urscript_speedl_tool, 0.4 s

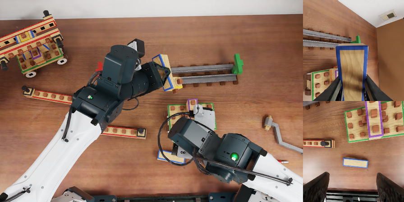R 97 691 143, -16 91 37, 97 21 -9, 67. L 23 605 307, 63 56 54, 67 -74 -1, 31. Camera 898, -1 94 35, 100 1 0

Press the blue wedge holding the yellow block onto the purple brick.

speedl(in_tool([-0.040, 0.024, 0.132, -0.02, 1.23, -0.38]), a=5) # right
rq_move(74) # right
speedl(in_tool([0.000, 0.000, 0.000, 0.00, 0.00, 0.00]), a=5) # left
rq_move(254) # left
